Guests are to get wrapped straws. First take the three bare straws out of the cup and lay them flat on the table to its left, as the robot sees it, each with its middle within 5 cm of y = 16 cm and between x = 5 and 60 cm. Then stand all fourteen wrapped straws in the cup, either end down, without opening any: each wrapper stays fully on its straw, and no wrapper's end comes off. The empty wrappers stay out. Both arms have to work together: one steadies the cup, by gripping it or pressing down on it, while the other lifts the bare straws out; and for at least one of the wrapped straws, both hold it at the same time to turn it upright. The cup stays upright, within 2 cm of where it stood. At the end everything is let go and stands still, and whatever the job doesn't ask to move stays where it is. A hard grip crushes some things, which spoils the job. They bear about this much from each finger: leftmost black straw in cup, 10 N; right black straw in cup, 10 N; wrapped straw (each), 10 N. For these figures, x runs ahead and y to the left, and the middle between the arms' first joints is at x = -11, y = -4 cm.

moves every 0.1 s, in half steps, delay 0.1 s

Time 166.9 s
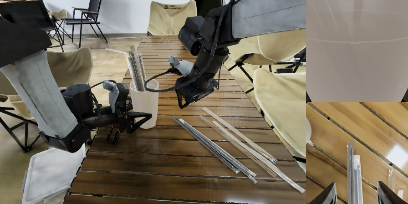C536 R524576350483595527583499556045 L492579351591508540540498408077

R508524488488500492500
R510520488490500492500
R510520488490500492500
R510518488490500494500
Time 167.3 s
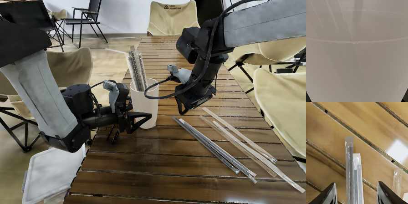C536 R524581350485596523583500556045 L492579351591508540540498408077

R508512488490500494500
R506510489490498494500
R506512489490498494500
R505512487490498494500
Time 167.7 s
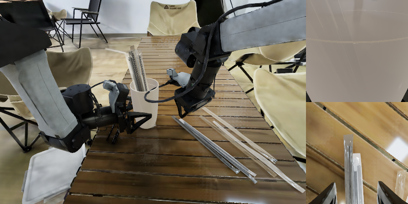C536 R524584350486597521583500556045 L492579351591508540540498408077

R507508484491498496500
R505502487493498495500
R505498487493498495500
R505500487493498495500
